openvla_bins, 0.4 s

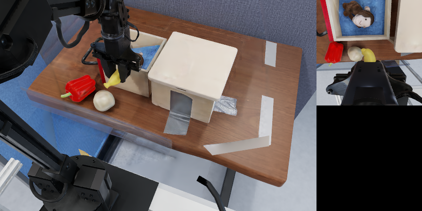R -79 -64 543, -1 61 79, 91 33 -24, 23. Camera 520, 0 -58 -81

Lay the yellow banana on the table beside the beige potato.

136 162 142 129 148 155 0
